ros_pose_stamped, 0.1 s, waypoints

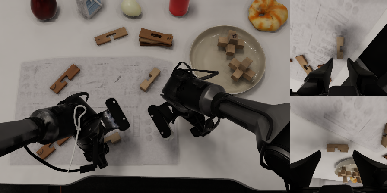R 284 -86 47, 13 -23 -96, 86 51 -1, 89. L 189 148 46, 0 0 -100, -85 -52 0, 38. Camera -1 26 859, 37 0 -93, 4 -100 1
right_pose: {position: {x: 0.2844, y: -0.0864, z: 0.0469}, orientation: {x: 0.492, y: 0.860, z: -0.069, w: 0.114}}
right_gripper: {position: 0.0893}
left_pose: {position: {x: 0.1887, y: 0.1476, z: 0.0459}, orientation: {x: 0.873, y: -0.489, z: -0.001, w: 0.001}}
left_gripper: {position: 0.0385}

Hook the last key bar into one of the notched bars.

right_pose: {position: {x: 0.2881, y: -0.0915, z: 0.0280}, orientation: {x: 0.497, y: 0.858, z: -0.064, w: 0.115}}
right_gripper: {position: 0.0902}
left_pose: {position: {x: 0.1868, y: 0.1497, z: 0.0259}, orientation: {x: 0.873, y: -0.488, z: -0.004, w: -0.002}}
left_gripper: {position: 0.0394}
